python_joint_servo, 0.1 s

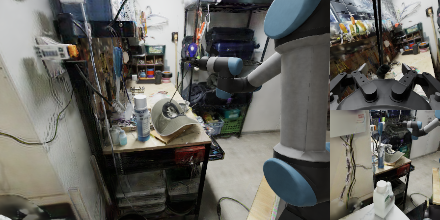R joints -216 -69 113 -221 -58 21, 678 -170 391, 100 -7 -3, -8 -92 -39, 85. Camera 152 552 511, 63 -64 -44, -71 -70 -1
arm.servo_j([-3.775, -1.212, 1.972, -3.859, -1.009, 0.370])
arm.gripper.move(0.085)

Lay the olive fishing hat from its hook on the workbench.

arm.servo_j([-3.783, -1.224, 1.988, -3.862, -1.001, 0.369])
